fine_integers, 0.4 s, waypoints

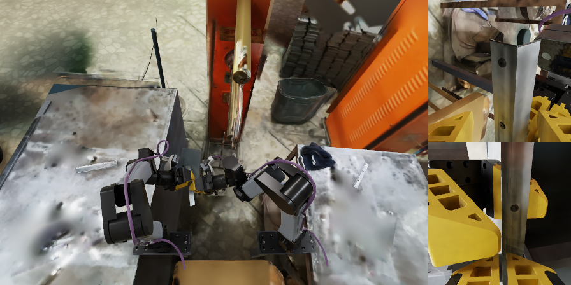R 186 122 89, -16 97 -20, 2 -20 -98, 1. L 220 140 78, 12 -81 -57, 11 -56 82, 46. Camera -81 46 921, 49 -1 -87, 0 -100 1
18586,12232,8887,-17653,-1274,1265,147,21984,14030,7787,21728,1937,644,4621

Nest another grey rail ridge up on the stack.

18563,12211,8830,-17659,-1269,1271,0,22737,13973,8110,21481,1903,1029,4636
